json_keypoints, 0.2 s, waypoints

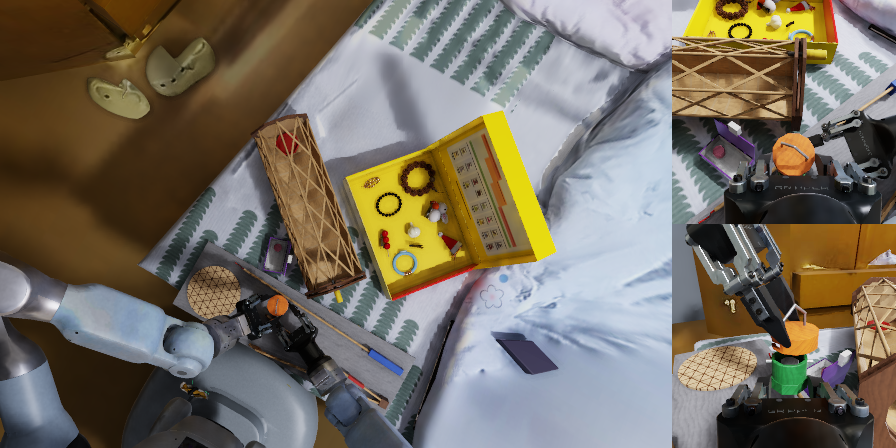R 384 18 100, 38 86 -34, 91 -41 0, 40. L 386 23 162, 40 -32 -86, -62 -78 0, 49. Camera 570 -40 1460, 5 3 -100, 49 -87 0
{"right": {"points": [337.7, -85.3, 140.0, 356.0, 30.3, 99.9, 411.1, 5.7, 99.7]}, "left": {"points": [337.4, 60.6, 265.0, 364.3, -4.0, 161.7, 407.0, 49.6, 162.0]}}

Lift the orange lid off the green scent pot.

{"right": {"points": [339.0, -86.2, 140.3, 376.3, 20.9, 99.8, 394.5, 12.7, 99.7]}, "left": {"points": [334.9, 70.5, 265.4, 373.5, 22.6, 161.6, 389.7, 41.9, 161.8]}}
